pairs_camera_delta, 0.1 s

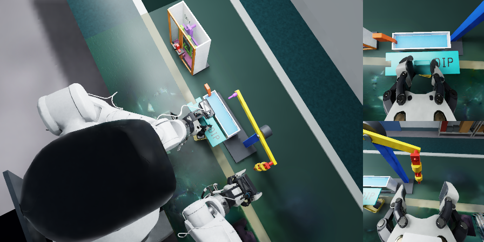R 257 220 976, 80 -39 45, 52 83 -20, 90. L 99 0 1100, 64 -20 74, 50 84 -20, 40. Camera 1213, 0 -23 -97

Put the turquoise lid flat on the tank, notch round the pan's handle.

R: position x=+0 y=+0 z=+0 | L: position x=+10 y=+1 z=+3 rotation rx=-0.2 ry=-0.3 rz=-0.4 grip=-10
